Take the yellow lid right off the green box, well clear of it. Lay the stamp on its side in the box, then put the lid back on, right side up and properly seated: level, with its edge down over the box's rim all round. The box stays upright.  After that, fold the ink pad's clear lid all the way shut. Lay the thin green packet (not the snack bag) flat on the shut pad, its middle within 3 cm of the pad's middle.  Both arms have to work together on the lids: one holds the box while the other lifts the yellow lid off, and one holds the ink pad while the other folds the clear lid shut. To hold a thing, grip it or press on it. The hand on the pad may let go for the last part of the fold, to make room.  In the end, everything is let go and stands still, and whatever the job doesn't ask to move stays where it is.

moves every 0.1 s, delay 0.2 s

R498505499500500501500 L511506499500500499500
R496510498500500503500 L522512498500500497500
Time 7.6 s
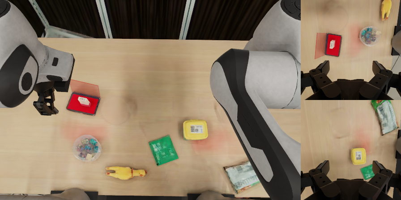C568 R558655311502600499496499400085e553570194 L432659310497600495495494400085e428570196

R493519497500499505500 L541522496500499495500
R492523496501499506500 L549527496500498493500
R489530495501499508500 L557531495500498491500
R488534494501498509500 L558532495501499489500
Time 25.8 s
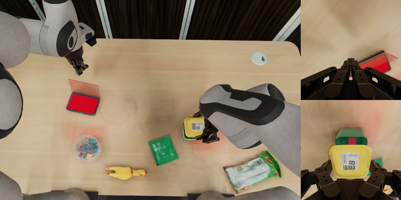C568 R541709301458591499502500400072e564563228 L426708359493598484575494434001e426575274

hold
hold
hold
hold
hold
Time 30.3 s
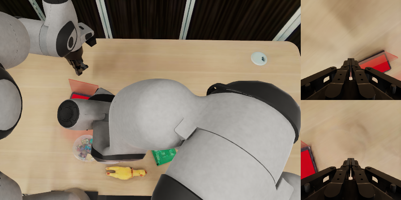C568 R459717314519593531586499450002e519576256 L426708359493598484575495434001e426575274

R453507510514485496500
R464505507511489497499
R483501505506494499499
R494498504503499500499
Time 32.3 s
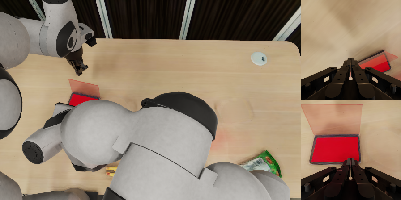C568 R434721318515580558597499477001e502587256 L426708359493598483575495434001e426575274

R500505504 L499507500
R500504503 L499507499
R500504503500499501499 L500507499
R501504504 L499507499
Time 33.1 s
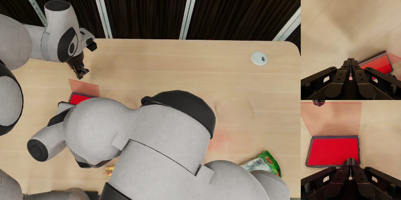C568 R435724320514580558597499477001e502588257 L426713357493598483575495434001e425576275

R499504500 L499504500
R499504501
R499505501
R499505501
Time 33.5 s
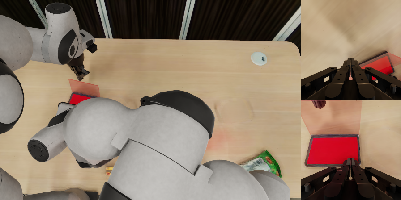C568 R435724320514580558597499477001e501589257 L426714357493598483575495434001e425576276

R499505501
R500506500
R500500500 L500500500
hold
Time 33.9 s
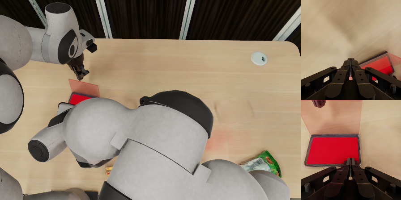C568 R435725320514580558597500477001e501589258 L426714356493598483575495434001e425575275

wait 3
R500502500 L499498496
R500504500 L497497491
R500504500 L495493483
R500504500 L495490479
R500504500 L494492474
R500504500 L494495471
R500504500 L494503470
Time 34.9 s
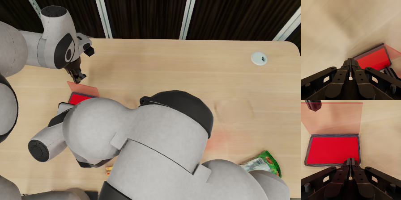C568 R435725320514580558597500477001e501589258 L424711350492598483575495434001e425573270

R500504500 L494507472
R500504500 L495513477
R500503500 L495516480
R500502500 L496516486
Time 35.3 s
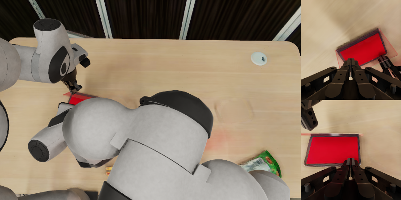C568 R435725320514580558597500477001e501589258 L421713338492598483575495434001e426569264

L497515490
R498499491 L498512495
R495497481 L498511496
R494487474 L498510497
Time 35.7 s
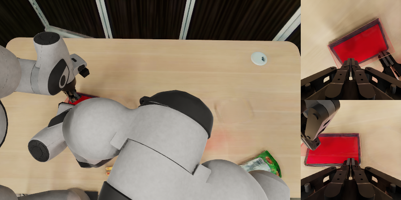C568 R435725320514580558597500477001e501589257 L420719333493598483575495434001e425570265

R495476476 L499511498
R499482489 L500507499
R501494497 L500503500
R502504502
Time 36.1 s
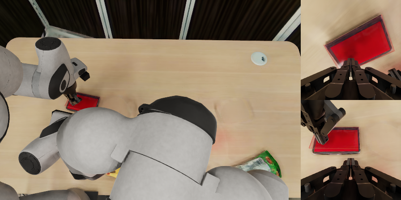C568 R432719311513580559597500477001e502586254 L419723331493598483575495434001e424571267

R499501501
R498498501
hold
hold
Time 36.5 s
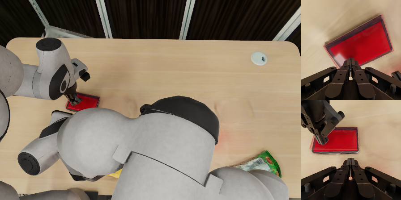C568 R433720311514580558597500477001e503585253 L419723331493598484575495434001e424571267

L499501500
L499502500
L500504500
L501505500
L501506500
L500505500
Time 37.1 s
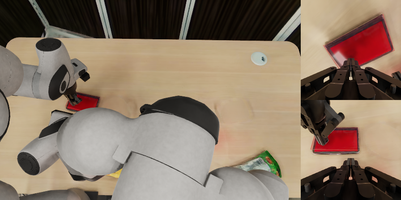C568 R432719311514580558597500477001e503585253 L419723331493598484575495434001e424571268

L500505500
L500506500
L500507500
L500500500
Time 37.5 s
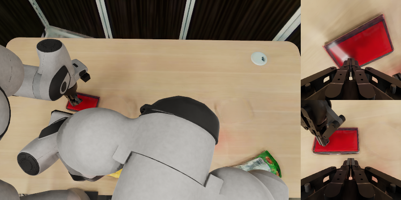C568 R432719311514580558597500477001e504585253 L419724331492598484575495434001e424571267

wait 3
R513496496497499499499 L504489498500502500499
R526493493494497498499 L507477497500505499499
R547487486489495496499 L528475489499517497499
R558485482486494495499 L545483482497528495499
R566486475484493493499 L563496475495537494499
R567487473484492492499 L567497475495542493499
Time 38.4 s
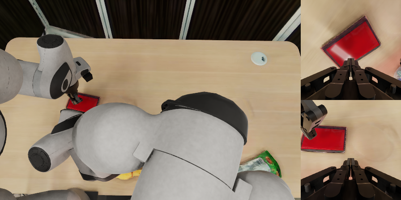C568 R445716308515585551598493483001e512578252 L426717329492598484562493422001e427568261

R566491470485491491499 L568497475494544494499
R564493468485491491499 L568497474493544495499
R563498464486491491499 L568500475492543497499
R562502462487491490499 L568501476491543498499
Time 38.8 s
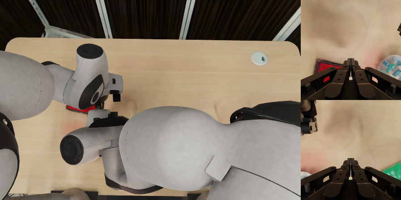C568 R473711297521592534598478498001e531568244 L454716319489598482502482402001e434567256

R559508459488491490499 L568504476491544500499
R556511457489491490499 L567504477491544501499
R552515457490491490499 L565507478492543503499
R551517458491491490499 L563509480493541504499
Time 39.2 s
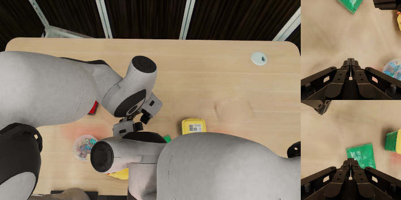C568 R499713281532592521592465517001e543563234 L482716307479596480441471425001e442569260

R533520472494494493499 L544517487496528503499
R518522485497497497499 L525521494498515502499
R503515497 L504514502499506501499
R501507499 L502505502
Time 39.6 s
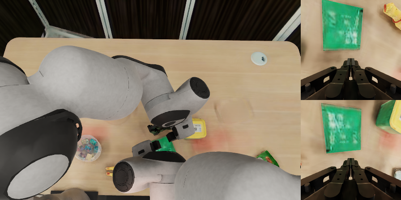C568 R517721267541590516584456531001e545563232 L505721299466593486414463465001e451576270

R497498502 L502497501
R498498500 L500498499
hold
hold
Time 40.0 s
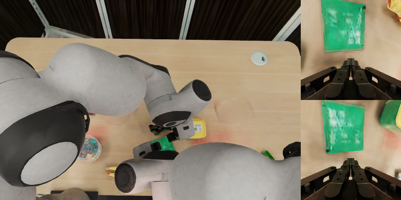C568 R518723267541590516584456531001e541564235 L506723300465593487413463468001e453578273

hold
hold
hold
hold
hold
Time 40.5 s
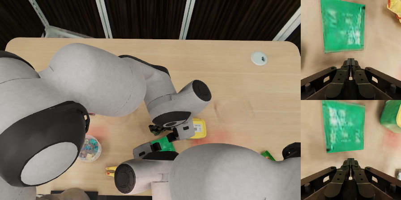C568 R517723266541590516584456531001e541564235 L505723300465593487413463468001e453578273

R499503502 L503503499
R499506504 L505505498
R499507504 L505507497
R499507503 L503507499
R500504502 L501506502
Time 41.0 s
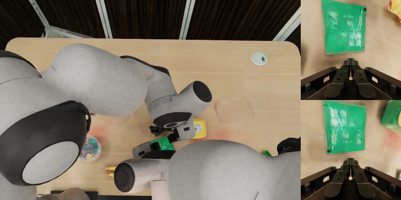C568 R517724267541590515584456532002e540564237 L506724299465593487413463468001e453579273

R500504501 L500505502
R500503501 L501504502
R500503501 L501503501
R500503501 L501504501
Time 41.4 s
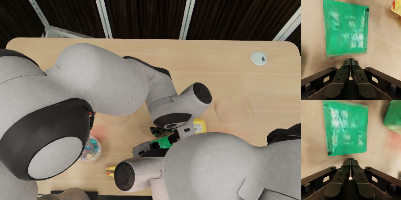C568 R517726267541590515584456532002e537565239 L507726298465593487413463468001e454580275

R500503501 L500505501
R500502501 L501504501
R500500500 L500500500
hold
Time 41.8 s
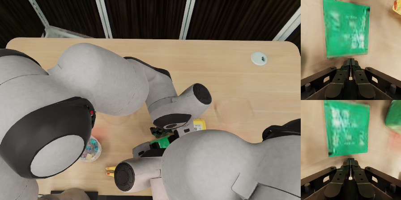C568 R517727267541590515584456532002e536565240 L507727298465593487413463468001e454580275

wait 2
L500501500
R500502500 L500502500
L500502500
L500502501
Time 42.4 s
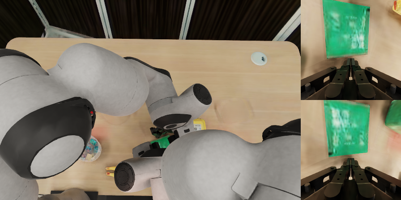C568 R517727267541590515584456531002e536565240 L507727298465593487413463468001e454580275

L500502501
L500502501
L500502501
L500502501
L500502501
L500502501
R500500501 L500501502
R501499502 L501500502
R500499505 L502500499
R498500508 L503500496
R497500509 L503500493
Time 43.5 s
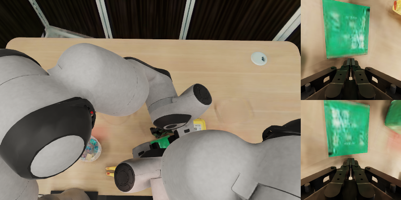C568 R517727268541590516584456531002e536565240 L507727298465593487413463468001e454580275

R498501508 L503500493
R498496507 L502497494
R498492507 L502493494
R498485506 L502487494
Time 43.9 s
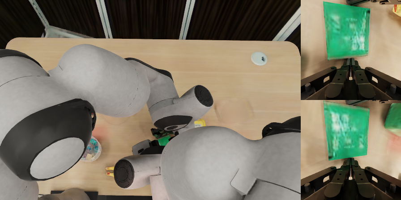C568 R516727269541590515584456531002e537565241 L507726297465593488413463468001e454580274

R498481505 L502484493
R498487504 L501490492
R497494504 L501497493
R497499504 L501503493
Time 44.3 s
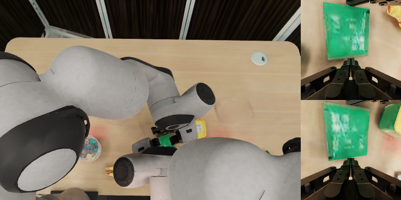C568 R517722270541590515584456531002e541564236 L507721298465593488413463467001e453577271

R497499505 L502503494
R497499505 L502502494
R497499505 L502502494
R497498505 L502502494
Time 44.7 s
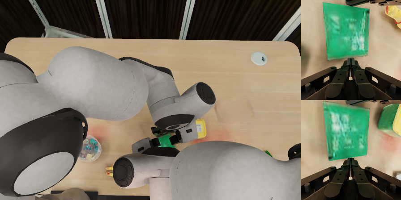C568 R517722269541590515584456532002e542564235 L507721297465593488413463467001e452577270

R498498505 L502502494
R488497511500498500499 L491501500
R477496518500497500499 L480499506498498500499
R463495527500496500499 L463498514499495500499
R457494530501495500499 L457497517499494499499
R454494532501494500499 L454497518499494499499
R454494533501494500499 L454497519499495499499
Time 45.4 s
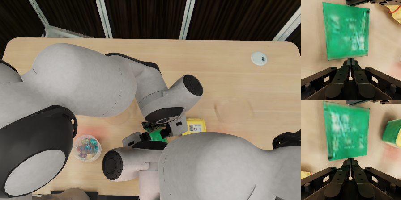C568 R507721276540590517583456536002e538565239 L496720303465593486415463463001e448575269

R453495534500494500499 L454498521499495499499
R453496534500494500499 L453498520499494499499
R452496534500494500499 L453498520499494500499
R453496533501494499499 L454498520499495500499
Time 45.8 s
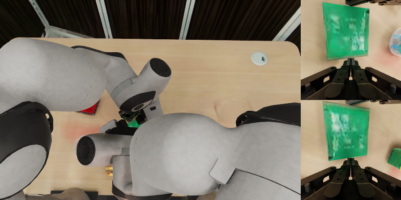C568 R489719287538590520579457543002e530568246 L476718314467593484418463456001e441571266

R453496533501494499499 L454499520499495500499
R452497534501493500499 L454499521499494499499
R452497536500493501499 L454500522499494499499
R452498536500494500499 L455501522499495500499
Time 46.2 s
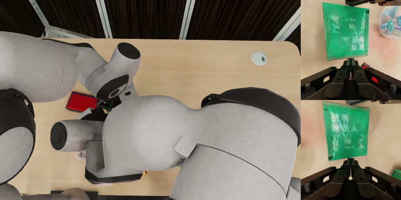C568 R470718299537590523575456549002e521574253 L455717324469593481422463449001e435571266

R452500535501494500499 L455503522498495500499
R451500534501494500499 L454504521498494500499
R452502534501493500499 L455506521498494500499
R454503534501494500499 L458508521499495500499
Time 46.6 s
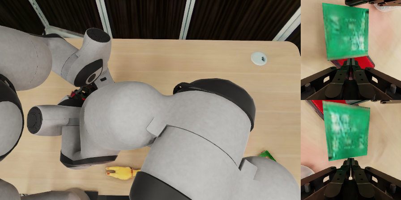C568 R452718311535590526571457556002e512582260 L434717335471593478427464442001e429572269

R468512525501496500499 L473516513498497500499
R480518517 L486521506
R493512508 L500516499
R495502508 L502505498
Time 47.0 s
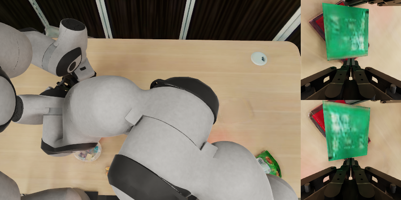C568 R437721320533590528567456561002e504591266 L418720343473593476431463438001e423576275

R496496506 L503499496
R497498505 L504501495
R497499505 L504502495
R496499506 L503502495
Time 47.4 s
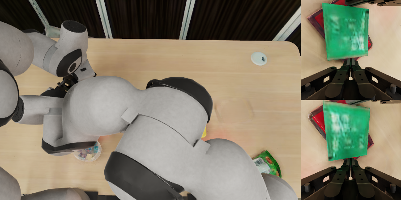C568 R437723321534590528566456560002e503593267 L418722344472593476431463438001e422578278

R496499506 L503502496
R496499506 L503502496
R499499503 L501502498
R501499501 L498502501
R505497497 L495500505
R509495493 L492499509
R509487492 L492489509
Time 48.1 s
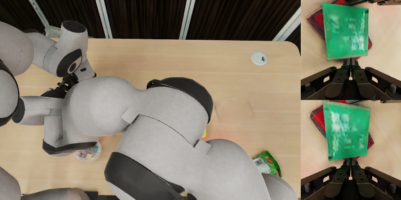C568 R437723320533590529566456561002e503593266 L417723344472593475431463438001e422578278

R506479494 L494480506
R506464495500499500540 L495464506500499500540
R509455492499499500540 L493454507500499500540
R509460492499500500540 L493460507499500499540
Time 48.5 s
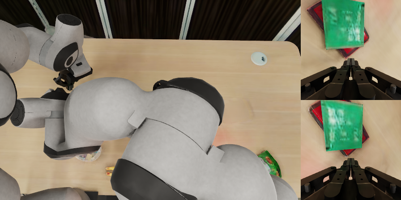C568 R439717318532590530566456561003e507587263 L415717347472593475431463438003e422577276

R507471493499500499540 L495472505499500499540
R504491497499500499540 L499491502499500500540
R502499499500500500540 L500498500499500500540
R501501501500500500540 L501501499500500500540
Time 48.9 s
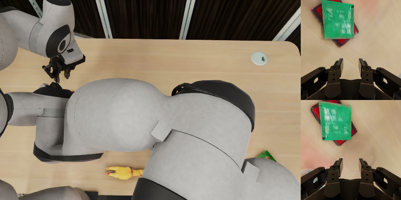C568 R442702315532590530566456561038e513580258 L412702350473593475431463437037e423572269

R501500501500500500534 L500501500500500500534
R500499501500500500524 L500501500500500500525
R501499501500500500515 L499501500500500500516
R501499501500500500506 L499500500500500500507
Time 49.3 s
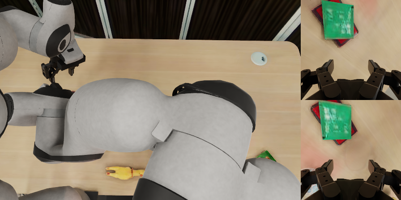C568 R442702315532590529566456561075e514579258 L412702350473593475431463437073e423572269

hold
hold
hold
hold
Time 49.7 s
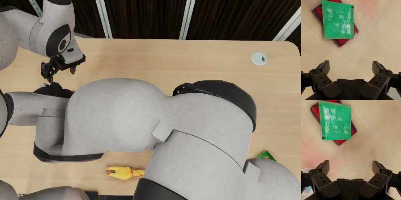C568 R442702315532590529566456561085e514579258 L412702350473593475431463437085e423572269

hold
hold
hold
hold
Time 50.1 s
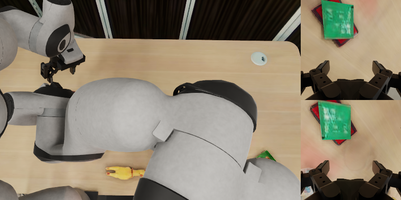C568 R442702315532590529566456561085e514579258 L412702350473593475431463437085e423572269

hold
hold
hold
hold
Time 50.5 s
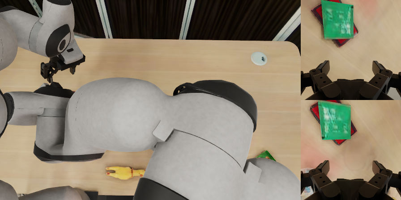C568 R442702315532590529566456561085e514579258 L412702350473593475431463437085e423572269

hold
hold
hold
hold
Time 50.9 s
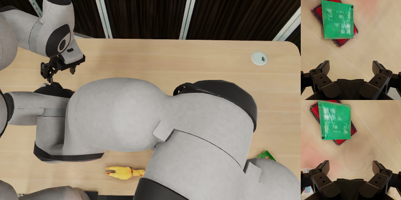C568 R442702315532590529566456561085e514579258 L412702350473593475431463437085e423572269

done
